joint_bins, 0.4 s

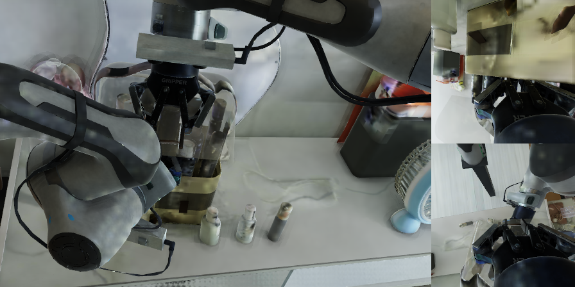R joints 137 -53 -95 -91 -35 80 54, 518 -124 266, -38 4 -92, 14 99 -2, 41. L joints 8 39 -47 -117 162 137 -146, 608 -132 150, 84 -44 -32, 43 90 -8, 29. Camera -3 -3 751, 70 -28 -66, -20 -96 19

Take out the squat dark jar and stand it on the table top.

128 128 128 128 128 128 128 1 139 126 117 122 126 127 132 0
